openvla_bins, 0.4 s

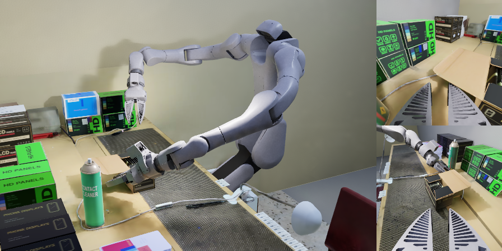R -238 -21 1901, 3 86 -50, -100 1 -4, 39. L -282 209 1608, -76 33 56, 46 -32 83, 38. Camera 829, 0 -94 -34

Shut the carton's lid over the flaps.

128 128 128 127 128 128 86 134 84 117 121 157 128 85
